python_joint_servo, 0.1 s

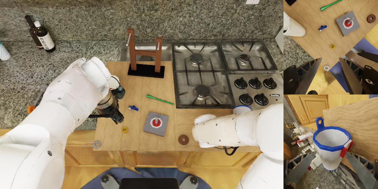R joints 60 -73 -85 -130 -20 -4 58, 396 -398 76, 37 -70 -61, 13 69 -71, 84. L joints -82 -91 84 -107 -125 39 -48, 370 140 169, 9 -10 -99, -71 -71 1, 49. Camera -3 -2 877, 57 4 -82, 3 -100 -3
right.servo_j([1.050, -1.280, -1.476, -2.270, -0.354, -0.070, 1.012])
right.gripper.move(0.084)
left.servo_j([-1.426, -1.584, 1.468, -1.875, -2.179, 0.682, -0.841])
left.gripper.move(0.049)

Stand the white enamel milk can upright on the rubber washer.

right.servo_j([1.034, -1.275, -1.487, -2.257, -0.366, -0.064, 1.005])
right.gripper.move(0.085)
left.gripper.move(0.050)
